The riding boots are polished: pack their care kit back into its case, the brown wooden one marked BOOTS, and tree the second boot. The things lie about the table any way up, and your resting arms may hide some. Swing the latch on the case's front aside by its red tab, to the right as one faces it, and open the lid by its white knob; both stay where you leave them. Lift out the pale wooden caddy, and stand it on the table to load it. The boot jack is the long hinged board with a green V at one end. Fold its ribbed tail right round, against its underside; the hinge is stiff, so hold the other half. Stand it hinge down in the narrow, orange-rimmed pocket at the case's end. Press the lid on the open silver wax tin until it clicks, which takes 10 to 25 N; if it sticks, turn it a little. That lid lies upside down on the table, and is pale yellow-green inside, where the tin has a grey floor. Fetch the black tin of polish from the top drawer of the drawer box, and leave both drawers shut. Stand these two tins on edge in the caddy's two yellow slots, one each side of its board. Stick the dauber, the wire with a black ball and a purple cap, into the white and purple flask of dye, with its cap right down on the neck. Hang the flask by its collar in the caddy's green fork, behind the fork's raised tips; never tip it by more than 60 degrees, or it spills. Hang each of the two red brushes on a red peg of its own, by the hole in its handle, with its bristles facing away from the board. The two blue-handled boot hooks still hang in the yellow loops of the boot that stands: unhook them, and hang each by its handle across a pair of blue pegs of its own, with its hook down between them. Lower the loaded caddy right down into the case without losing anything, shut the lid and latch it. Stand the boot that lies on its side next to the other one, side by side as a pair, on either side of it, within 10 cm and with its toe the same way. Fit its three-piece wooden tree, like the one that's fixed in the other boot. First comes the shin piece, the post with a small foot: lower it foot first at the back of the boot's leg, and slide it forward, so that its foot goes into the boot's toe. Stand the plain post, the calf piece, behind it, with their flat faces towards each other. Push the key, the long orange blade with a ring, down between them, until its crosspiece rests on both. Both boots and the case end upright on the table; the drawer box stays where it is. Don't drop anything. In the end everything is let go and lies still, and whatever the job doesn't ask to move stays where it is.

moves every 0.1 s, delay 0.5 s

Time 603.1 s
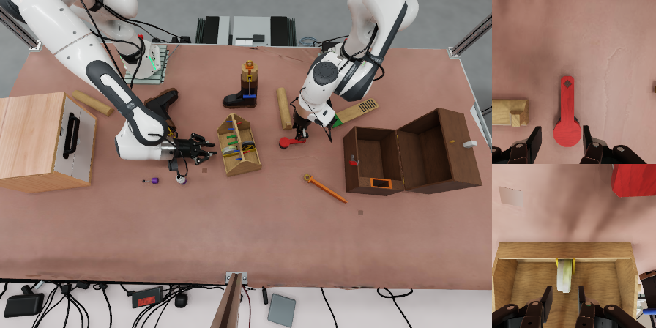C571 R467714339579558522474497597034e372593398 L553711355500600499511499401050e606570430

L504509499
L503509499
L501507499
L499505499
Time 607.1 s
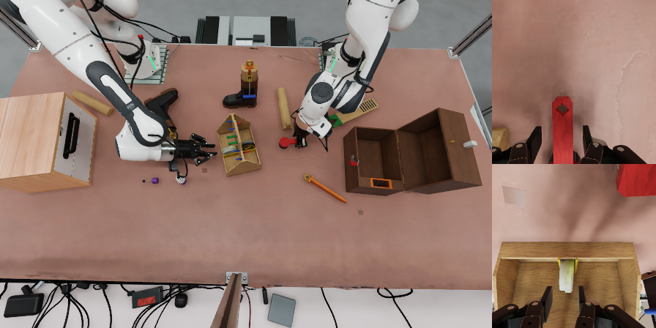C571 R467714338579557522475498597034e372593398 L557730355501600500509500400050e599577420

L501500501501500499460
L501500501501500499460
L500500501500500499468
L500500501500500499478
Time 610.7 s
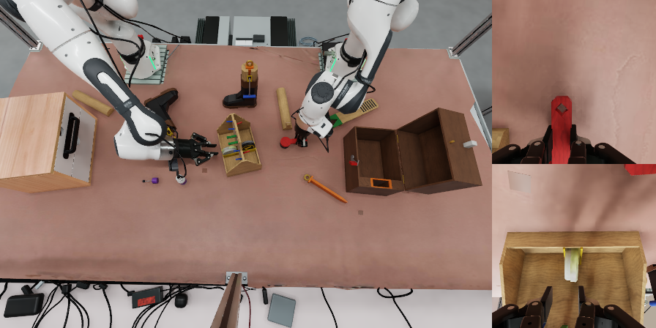C571 R469708336582554519478499598034e372591400 L557727354502600501509501400022e600576421

R487428508493515490525 L446436480504510518490
R484429507492516489513 L446435480504511519490
R482430507492517489500 L446434479504511520490
R479432508491517488500 L445433479504512521490
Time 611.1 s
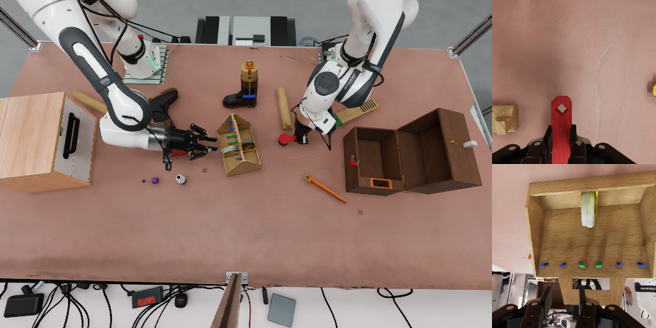C571 R472687332588546508491501600035e370582409 L553714351500600501508501400022e604572426

R476434509491518487500 L445433479503512522490
R474443510491517488500 L444434478503512523490
R473453511491516489500 L442436477502512523490
R475469511493512492500 L444444478502512522490
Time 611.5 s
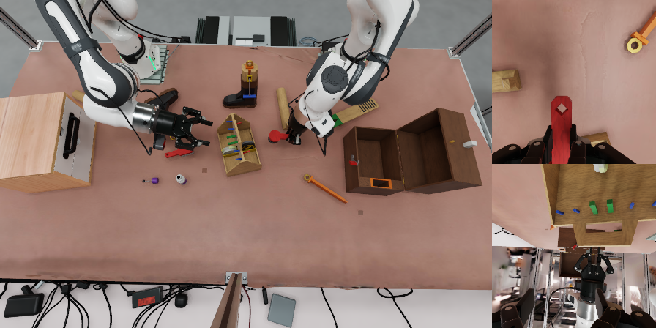C571 R472660331594532489510505599073e370571427 L539695343486599505498505400022e606571427

R478481509494509495500 L447452479501511521490
R481488507495507497500 L449457481501510520490
R484494504496505498500 L460469486501508516490
R487497503497503500500 L460468487501508517490
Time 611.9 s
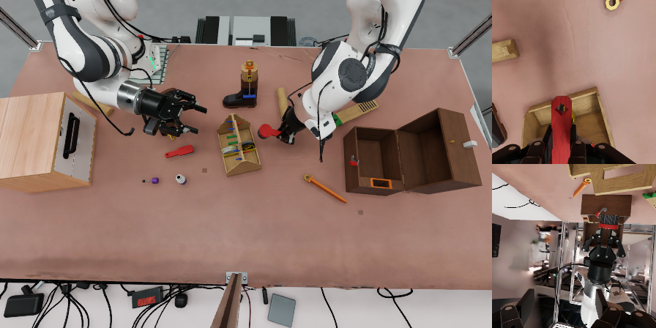C571 R469640330594515471528508596073e372566443 L527676337471595510487506401022e606571426

R489500503497502501500 L458465487501508518490
R489500503497502501500 L454460486501509520490
R490501503497502501500 L461466488501507517490
R490501503497502502500 L458467488500507518490
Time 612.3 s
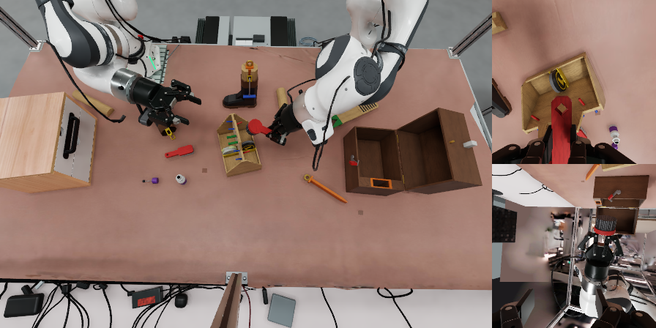C571 R465632332592507463537509593073e373565452 L516663331458590513477504403022e605573422

R491501503498502501500 L454466488500508519490
R494499503 L449464488499508521490
R497499503 L457469490500507518490
R499499502 L457475491500506517490
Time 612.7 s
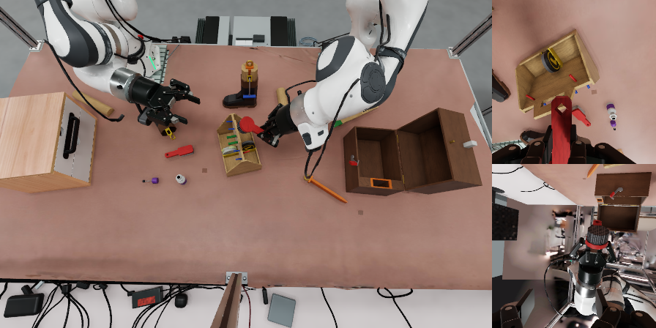C571 R465632332592506462537509592073e373564453 L509656329451586516472502404022e604575419

L459480494500506516490
L459482496500505515490
R502501498 L462483497500505514490
R502501498 L466484497500504513490
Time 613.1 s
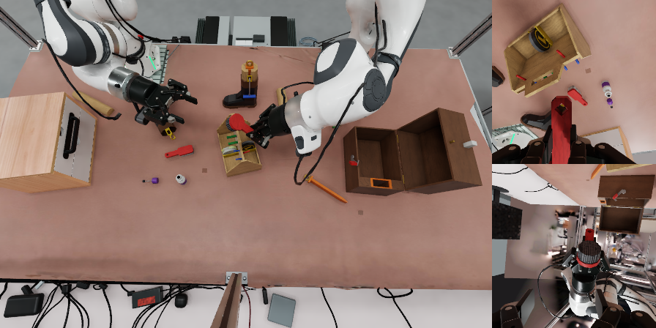C571 R462632333592506460539511591073e373564455 L499648325442579519466497406022e602579414

R502501498 L473484497500503512490
R502501498 L476485498500502511490
R502501498 L477486499500502511490
R502501498 L477487500500502511490
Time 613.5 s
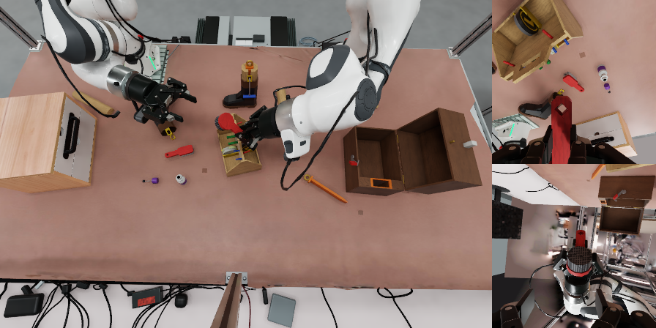C571 R462632333591506460539512591073e373564456 L492646324437575521463494407022e600582410

R502501498 L476487500499502510490
R502501498 L475488499499502510490
R502501498 L476488498499501510490
R502501498 L478488498499501510490
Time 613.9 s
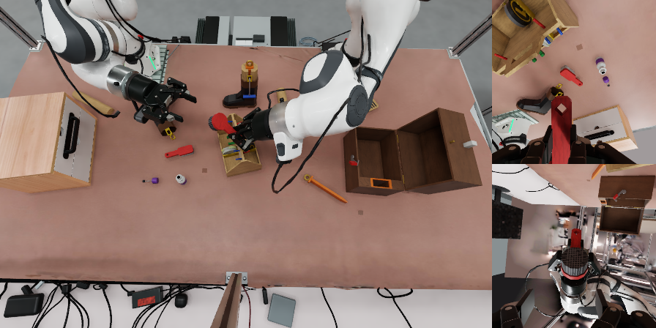C571 R462632333591506460539512591073e373564456 L487646323435573522461493408022e598585408

R502501498 L480487497499500509490
R502501498 L482487497499500509490
R502500498 L483486497499500509490
R502500498 L483486498499500509490
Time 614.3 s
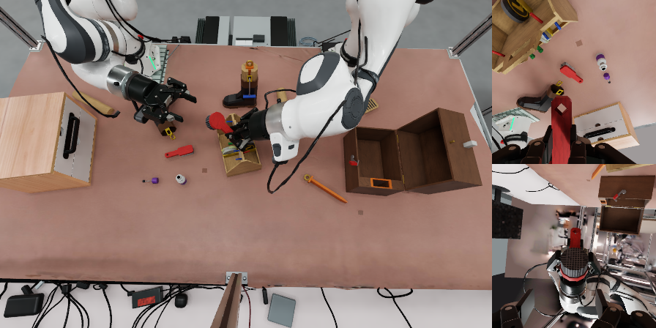C571 R462632333591506460539512591073e373564456 L485647324434572523460492409022e597586407

R501499499 L483486498499500509490
L485489498500500507490
L490493499500500505490
L495496499
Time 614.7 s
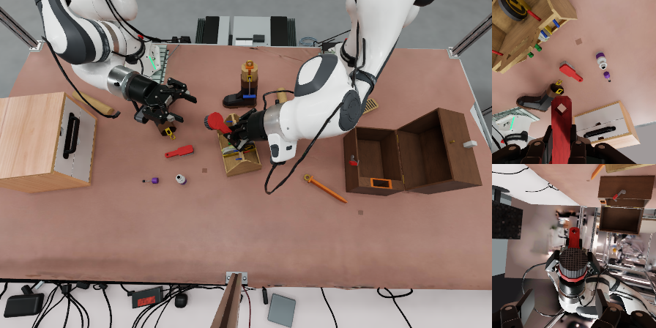C571 R462632333591506460539511591073e373564456 L484647324434571524459492409022e597587406

L498498499
hold
hold
hold
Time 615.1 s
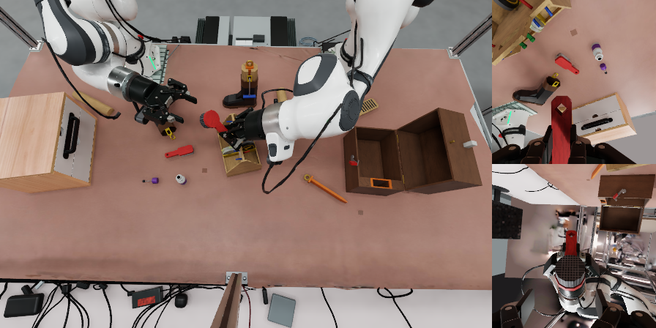C571 R462632333592505460539511591073e373564455 L481644323430568523460489409022e597587406

hold
hold
hold
hold
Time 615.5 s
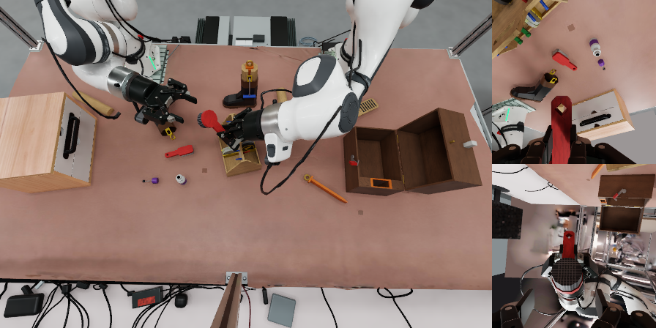C571 R462632333592505460539511591073e373564455 L479644323429566523460488409022e596588406

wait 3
R509501497
R518502493
R525502489
R527504485
R524505484
R519505483
R514505485
R511504487
R511504488
R511503490
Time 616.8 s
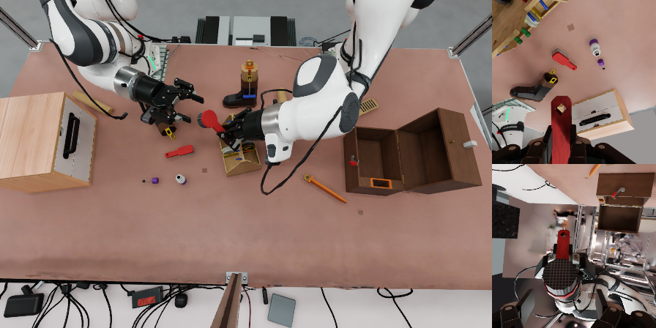C571 R468631332592506461538512592073e373565452 L479643323428566523460488409022e596588405

R511503490
R511503490
R508503491
R505503492
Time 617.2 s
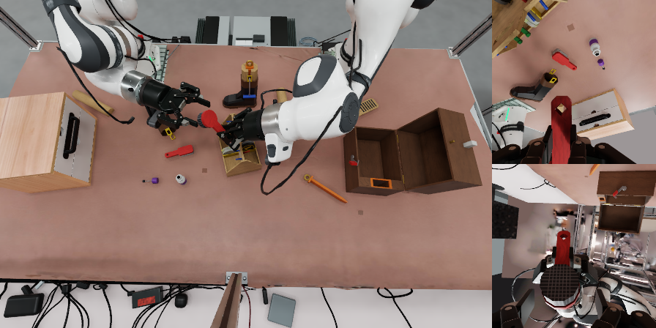C571 R472632330592505461538511592073e373565447 L479643323428566523460488409022e596588405

R503503493
R502503494
R502502495
R501502497
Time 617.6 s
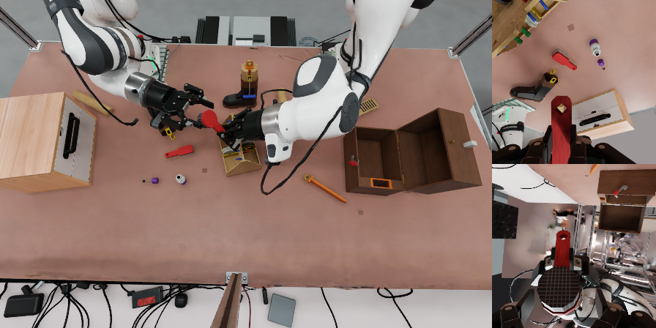C571 R475632328592505461538511592073e373566445 L479643323428566523460488409022e596588405

hold
hold
hold
hold
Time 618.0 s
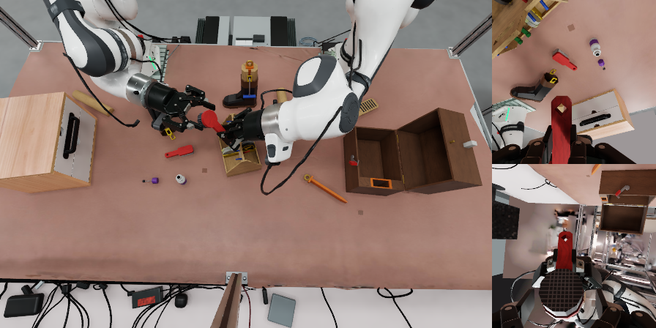C571 R476633327592505460539511591073e373566443 L479644323428566523460488409022e596588405

hold
R500499501499500500460
R500499501499500500460
R500499501500500500460
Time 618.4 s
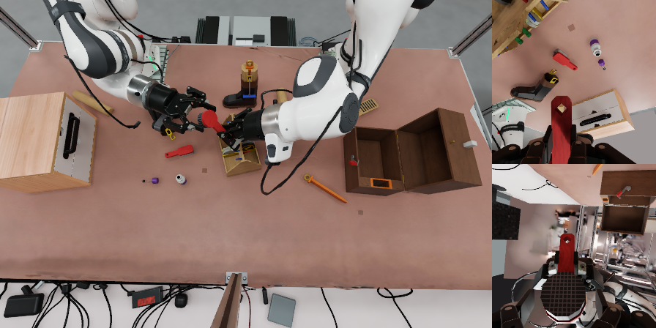C571 R476633326592506460539511591073e373566442 L479644323429566523460488409022e596588405

R500499501500500500460
R500499501500500500460
R500499501500500500460
R500499501500500500460
hold
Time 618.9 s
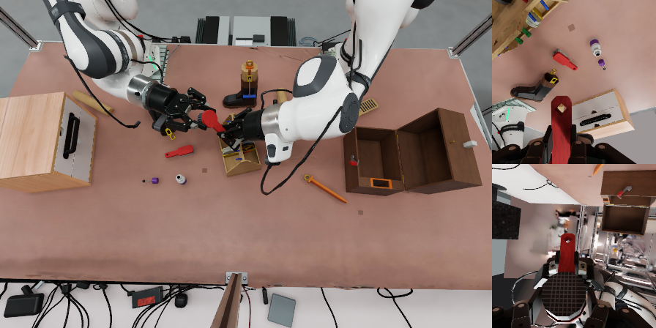C571 R476633326591505460539512591055e373566442 L479644323429566523460488409022e596588405

hold
hold
hold
hold
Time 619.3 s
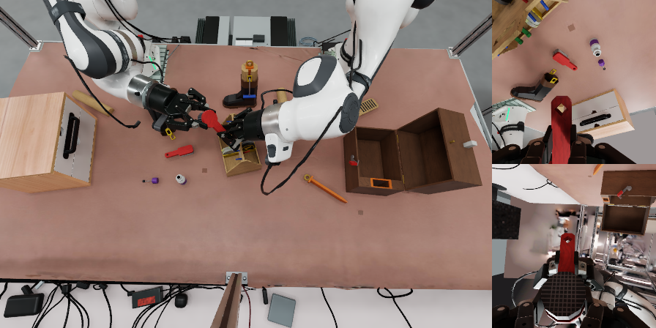C571 R476633326591505460539512591048e373566442 L480643323429566523460488409022e596588405

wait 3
L500500500500500500520
L500500500500500500520
L500500500500500500520
L500500500500500500512
hold
L500503499
L500503499
L500502499
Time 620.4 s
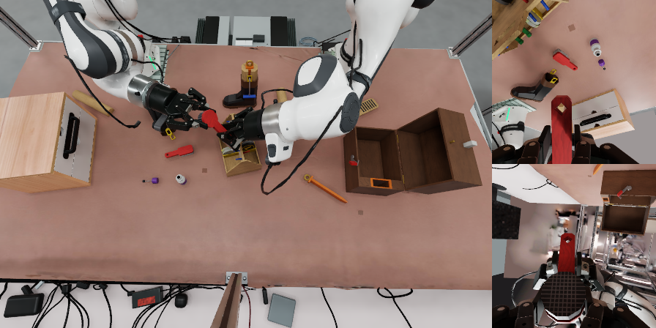C571 R476633326591505460539512591048e373566442 L480643323429566523460488409030e596587406

L500501498
hold
L500500498
hold
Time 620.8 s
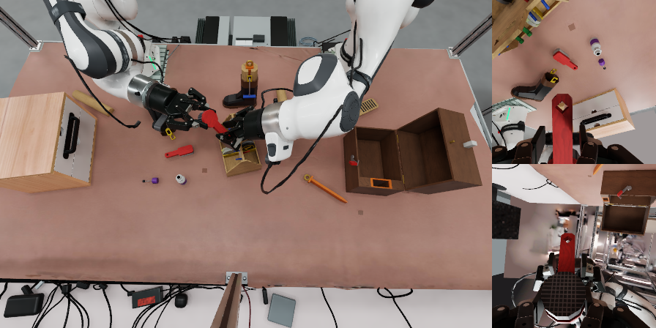C571 R476633326591505460539512591048e373566442 L480643323429566523460488409042e597587406

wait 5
L508493496
L516485494
L526475491
L534467491
L532468493
R505499506499497502490 L534473499500505498500
R512497512497494504490 L535479506500510496500
R521495521494488508490 L538488514499517493500
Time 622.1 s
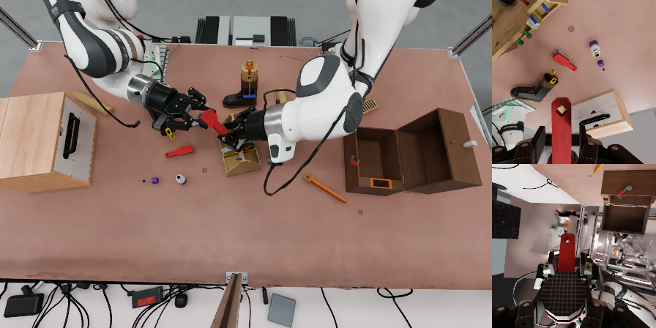C571 R476633326591505460539512591048e373566443 L482642322428566523460488409042e598587406

R529495529492483512490 L541495517498521491500
R532494531490480513490 L542500519496524491500
R533495530490480513490 L542504519496525492500
R525496520492485510490 L530506512496519494500
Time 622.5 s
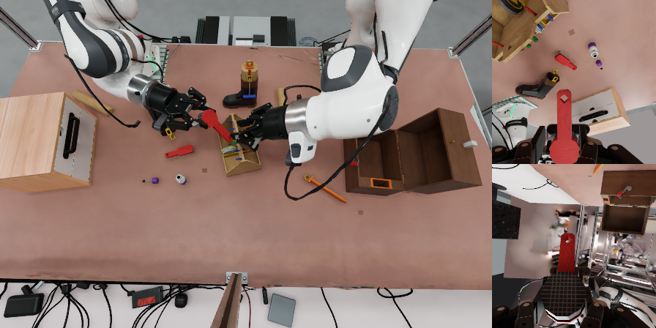C571 R477633327592505460539512591048e373566443 L492633320429566524459489409042e602584406

R522500518492485510490 L530509512496519494500
R521503519491484511490 L533510513496520494500
R518503515493486510490 L529509512496518495500
R520503517492485510490 L532511512496518495500
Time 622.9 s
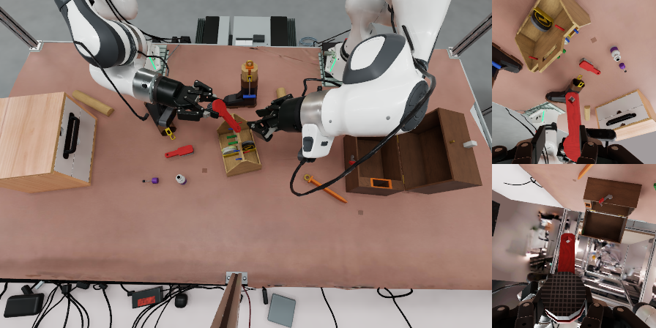C571 R484632336596513474523523595048e374566445 L504630327440571537442493419042e604584405

R521505519491483511490 L536514513496519495500
R517505513492486509490 L529512511496515496500
R518506513492485509490 L526511510496513497500
R518509514490484510490 L524512510497511497500
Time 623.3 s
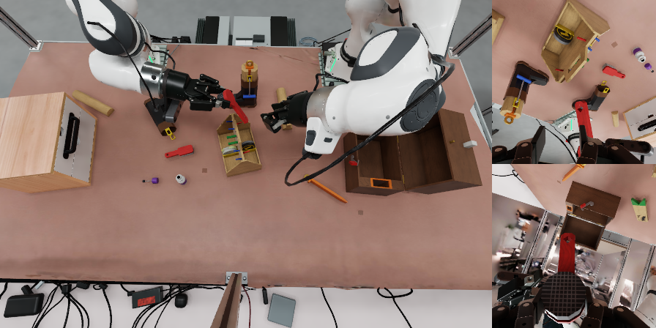C571 R490632344597521487506533594048e375566445 L514631332453576545428496431042e605585405

R519512516489482512490 L520510510497509497500
R520513517488480513490 L515507508498506498500
R520514515487480513490 L511503506498504499500
R519515512487480513490 L509502505498503499500
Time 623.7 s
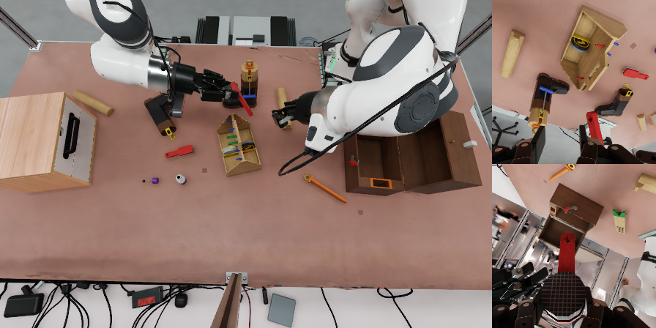C571 R494633350595530497491540591048e375566446 L522634336462578550419498441042e605585404

R517516509486480512490 L509501504498503499500
R516517506486481512490 L508502503498503499500
R515517503486481512490 L507501503498503499500
R514517502486481512490 L504501502
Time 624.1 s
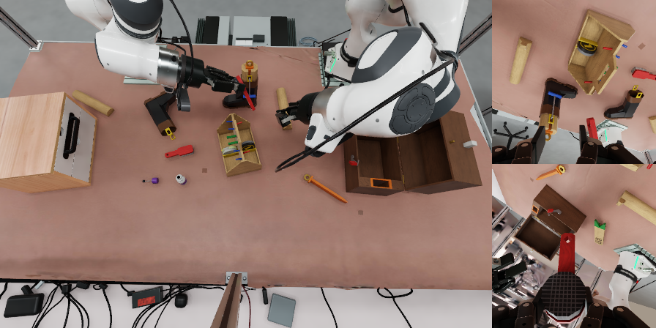C571 R498635359589544508468549581048e376566446 L526637337467580551415499447042e605584405

R513516500485481512490 L502500501
R513516498485482512490
R512516495484482512490
R512515494484482512490
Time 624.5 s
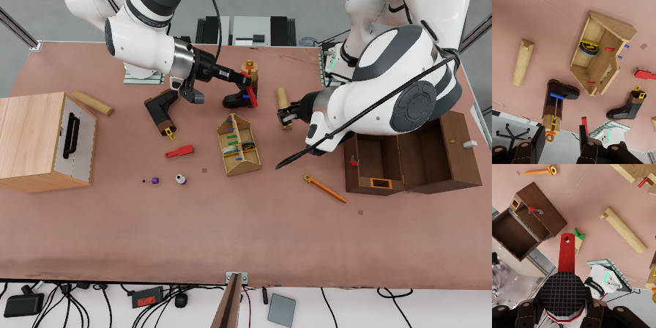C571 R501639365579559516447554565048e377566444 L527637338468580551414499449042e606583406

R513515492484483512490
R513515490484483512490
R513514487484483511490
R512514485483483511490
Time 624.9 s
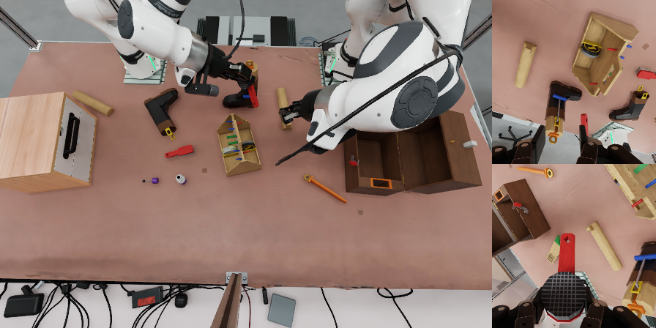C571 R502643368567573517429554545048e378567441 L528637339470581550413499450042e606583407

R512513483483484511490
R512513481482484511490
R513512480482484511490
R514512478482485511490
